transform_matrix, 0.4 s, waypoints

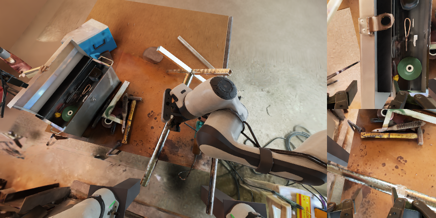R 438 47 296, 0 37 -93, 100 0 0, 54. L 530 739 388, 8 1 -100, -37 -93 -4, 64. Camera 266 43 934, 33 5 -94, 9 -100 -3
right matrix: -0.001 1.000 0.000 0.438 0.928 0.001 0.374 0.047 0.374 0.000 -0.928 0.296; gripper: 0.054
left matrix: 0.927 -0.367 0.082 0.530 -0.368 -0.930 0.006 0.739 0.074 -0.036 -0.997 0.388; gripper: 0.064

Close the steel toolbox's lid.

right matrix: -0.003 1.000 -0.004 0.438 0.926 0.004 0.378 0.048 0.378 -0.002 -0.926 0.296; gripper: 0.053
left matrix: 0.930 -0.366 0.021 0.533 -0.367 -0.930 0.033 0.766 0.007 -0.038 -0.999 0.379
